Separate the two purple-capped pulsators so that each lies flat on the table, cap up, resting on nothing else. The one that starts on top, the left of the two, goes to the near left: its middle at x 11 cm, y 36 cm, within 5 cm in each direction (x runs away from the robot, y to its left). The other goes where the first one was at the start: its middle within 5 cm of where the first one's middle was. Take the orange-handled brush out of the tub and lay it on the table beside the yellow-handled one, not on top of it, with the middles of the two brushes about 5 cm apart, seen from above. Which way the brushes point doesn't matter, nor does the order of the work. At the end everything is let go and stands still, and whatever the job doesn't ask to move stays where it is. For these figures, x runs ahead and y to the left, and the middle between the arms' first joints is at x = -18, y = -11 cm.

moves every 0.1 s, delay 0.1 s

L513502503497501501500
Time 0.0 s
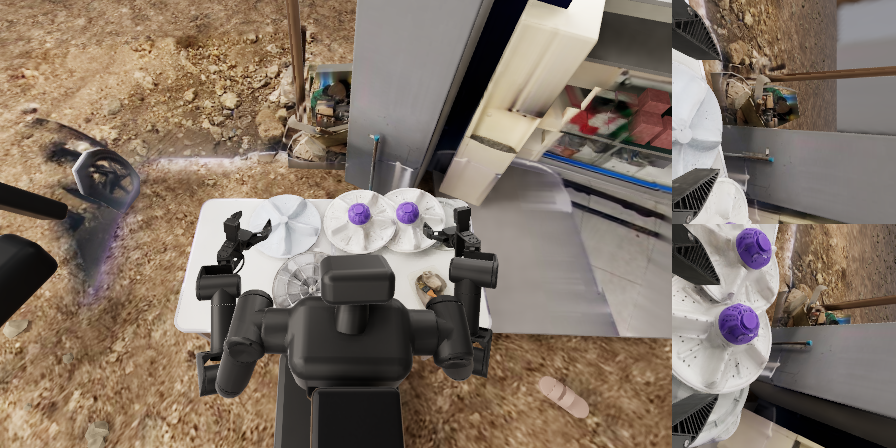C561 R598783413482558579597499523108e596774291 L434786420528528592596499471108e428772277

L526504506495502501500
L536502509495503501500
L537503509495503502500
L534501508495503502500e495501520
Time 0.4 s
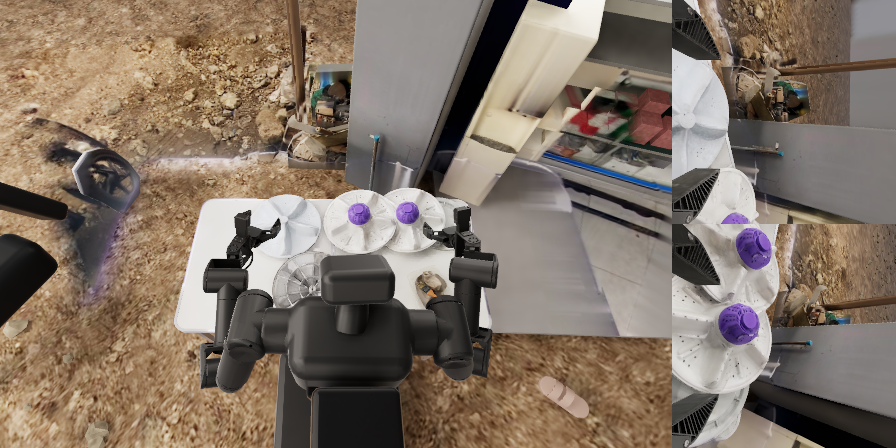C561 R598783413482558579597499523108e596774291 L444788422530535589595497469108e428774282

L534501508495503502500e495501523
L535502509495503502500
L537502509495504501500
L537501509494503501500
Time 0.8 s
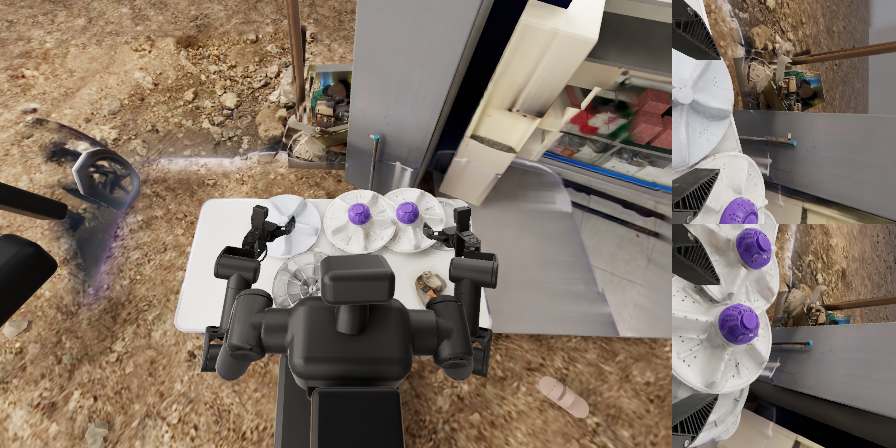C561 R598783413482558579597499523108e596774291 L457791425532544584594497466108e428775291

L537502509494503501500
L538501510495503501500
L536503510494503501500
L537502509494503501500
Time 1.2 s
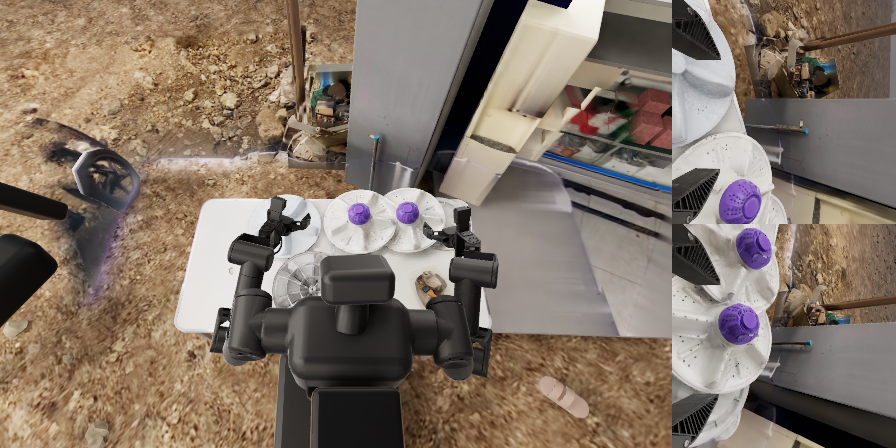C561 R598783413482558579597499523108e596774291 L471793429534552578593495463108e433776303

L536502510495503501500e512497532
L537502509495503501500e512495532
L535504509494503502500
L536502509494503501500
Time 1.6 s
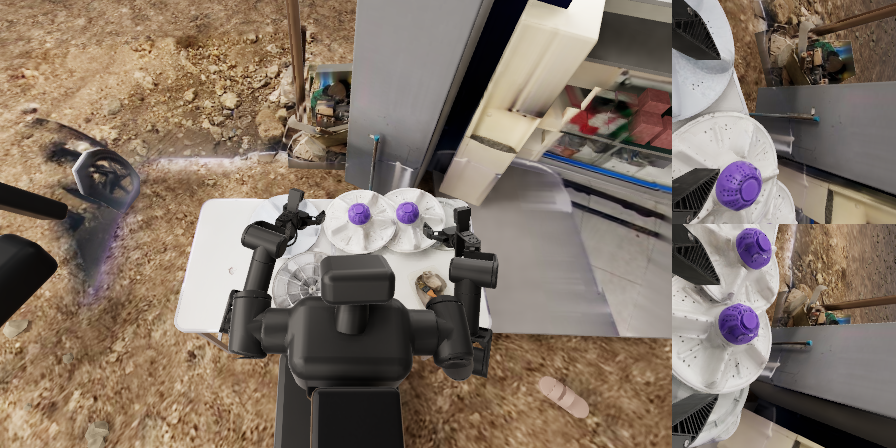C561 R598783413482558579597499523108e596774291 L485795432535560572592493460108e438775316

L536503509494503501500
L536504510495503502500
L535505509495502502500e515489528
L535507508495502501500e512488526
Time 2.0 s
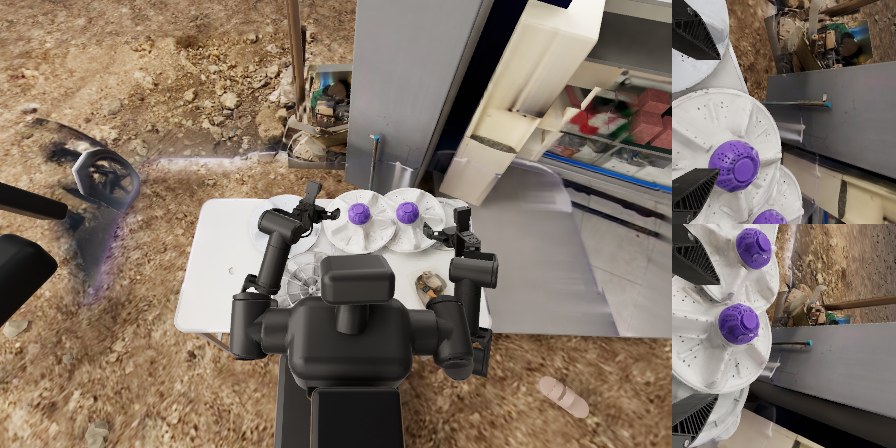C561 R598783413482558579597499523108e596774291 L499798436537566565590491458108e448773327

L533509510496502501500
L534509509496502501500
L533511508497502501500
L532512508498501501500e511490516
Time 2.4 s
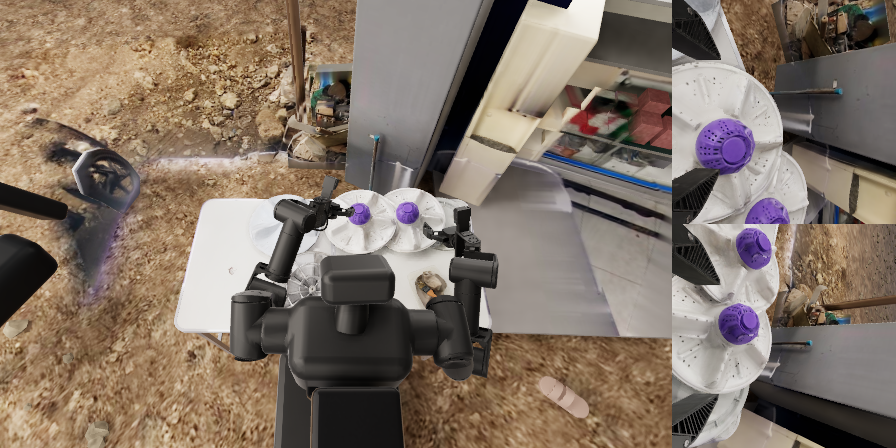C561 R598783413482558579597499523108e596774291 L511802439538571560589490456108e453769335

L529513506e507490515
L517508505499501501500
L514508503
L515507504
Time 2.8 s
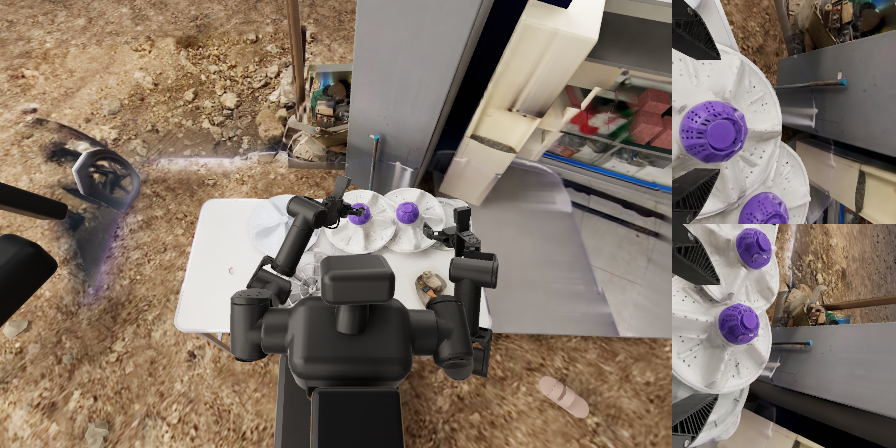C561 R598783413482558579597499523108e596774291 L522807442537573558589490456108e457765341

L515508502e499493509
L511506503e495492510
L506506504
L506504502
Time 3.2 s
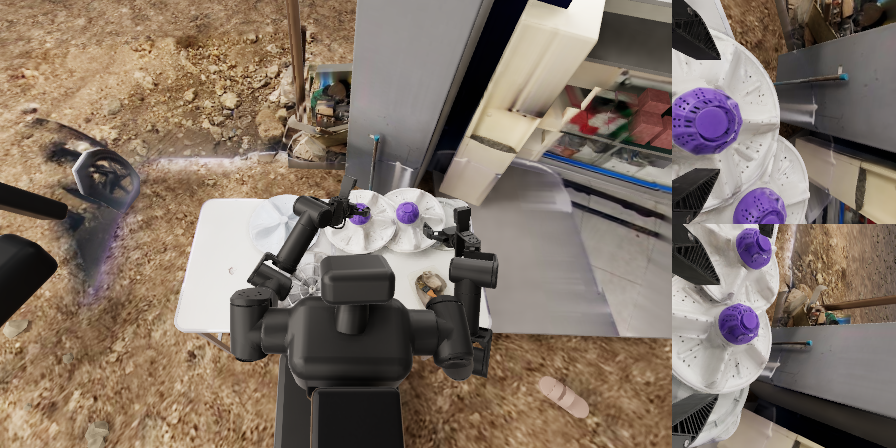C561 R598783413482558579597499523108e596774291 L527810443538573558589489455108e457764343

L507503501
L507503502e495493509
L507503502e493491511
L502504503
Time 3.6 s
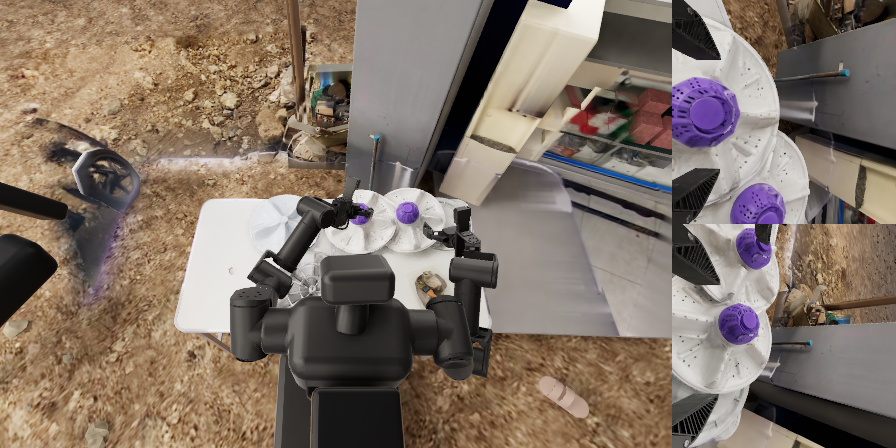C561 R598783413482558579597499523108e596774291 L530811444538572557589489455108e457762345

L502501501
hold
hold
hold
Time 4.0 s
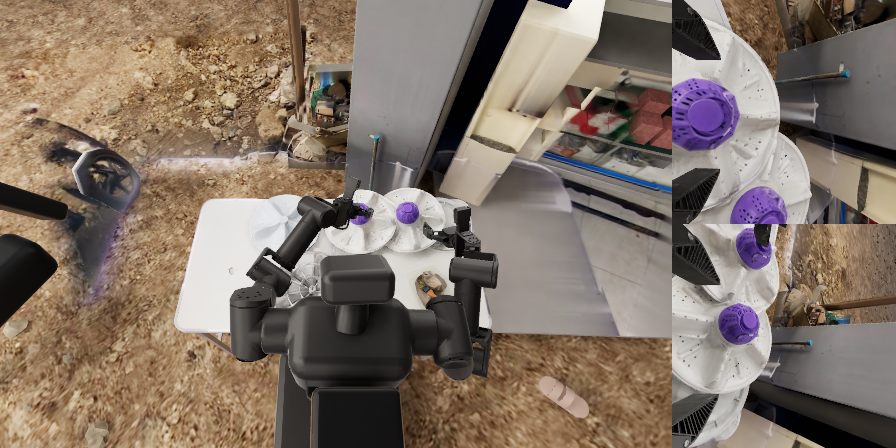C561 R598783413482558579597499523108e596774291 L530812444538573558589490455108e456761346

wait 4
L502513501499500500500
L504523501
L502523500
L502518499e495496504
L501517499e494495506
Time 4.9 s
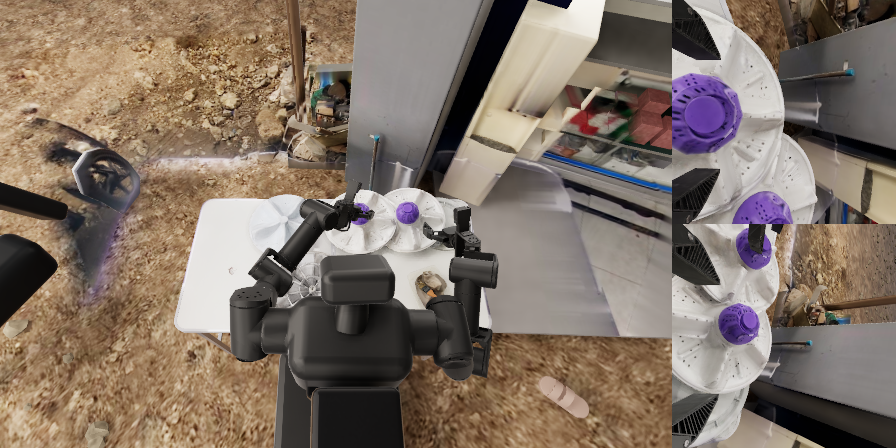C561 R598783413482558579597499523108e596774291 L531818445538573557589489455108e457761346

L497516501
L499512500
L500509500
L501508500
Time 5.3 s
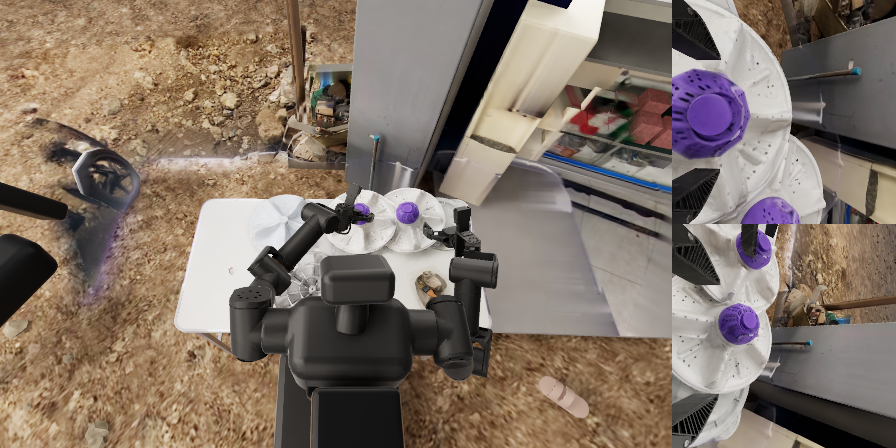C561 R598783413482558579597499523108e596774291 L532824445538573557589489455108e456760348

L500509500e496495505
L500509500e495494506
L496508502
L498505500
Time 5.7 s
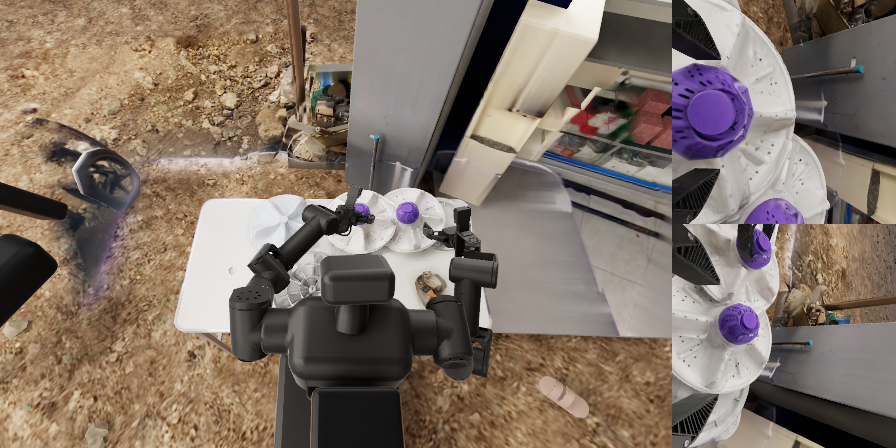C561 R598783413482558579597499523108e596774291 L533827445538573557589489455108e456759349

L499502500
hold
hold
L500501500499500499460
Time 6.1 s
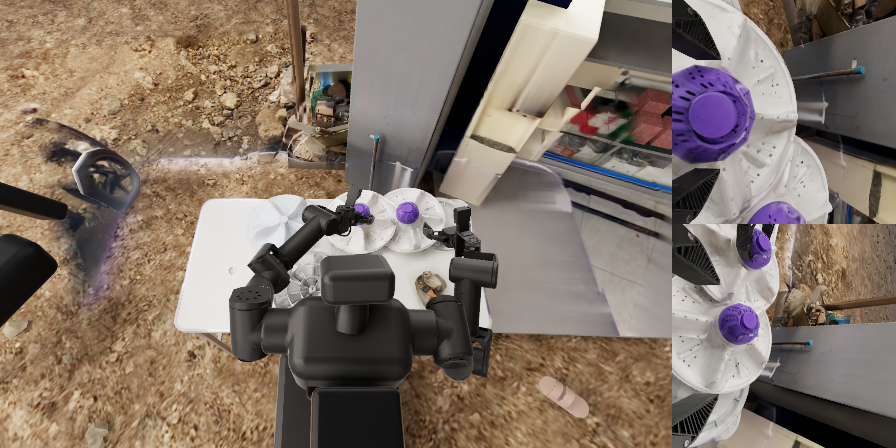C561 R598783413482558579597499523108e596774291 L533827445537573557589489455108e456759349

L500501500499500499460
L500500500500500500460
L500500500500500500460
L500500500500500500460
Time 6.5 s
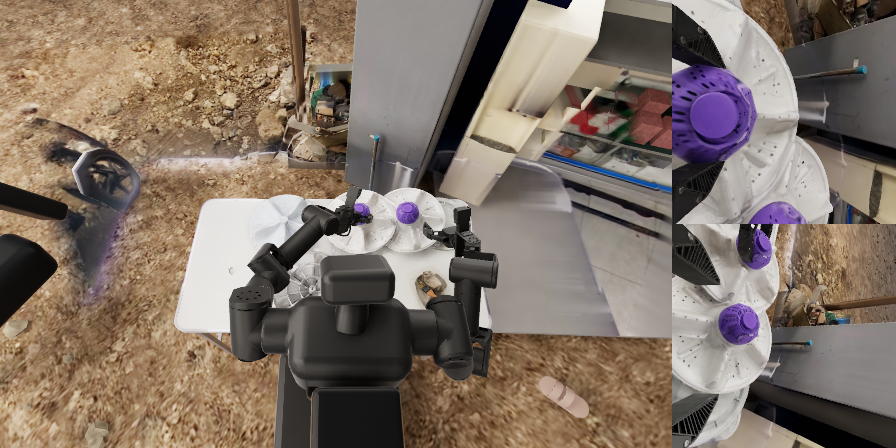C561 R598783413482558579597499523108e596774291 L532828445538573556589488455092e456759349

L500500500500500500460
L500487502501500502490
L500474504501500504490
L501462507501501504490
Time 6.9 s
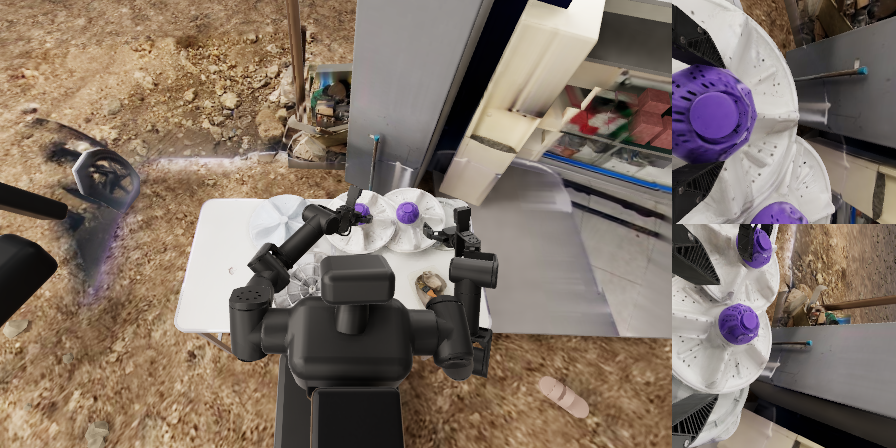C561 R598783413482558579597499523108e596774291 L532826444536575556589491455092e456758350

L501456510502500503490
L502455510503500503490
L491462502502499503490e488489509
L481467497502497502490e479495504
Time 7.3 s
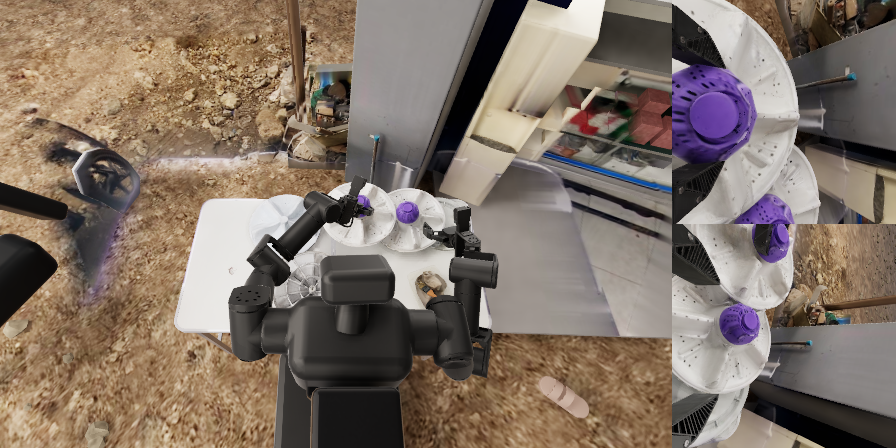C561 R598783413482558579597499523108e596774291 L531812445531577556589497455092e455754353

L473473496502496503490
R499501502 L472483491501496501490
R498502504499500499500 L471492487501496499490
R497503505e507497506 L466499485500495500490
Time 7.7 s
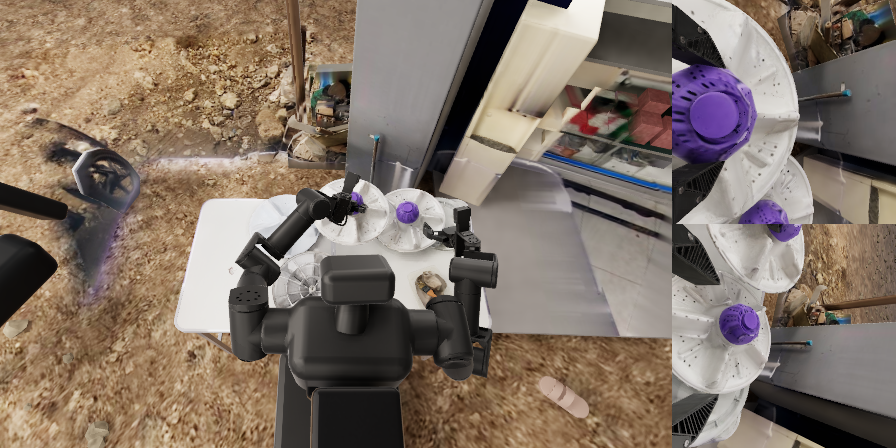C561 R597783414482558579597498523108e597774292 L521803442525577559592500460092e447755352

R497502504 L478499489e478505491
R498503503498500499500 L479497490501497499490e477503491
R496504505 L471497489502496500490
R496503507498500498500 L466499486501495500490
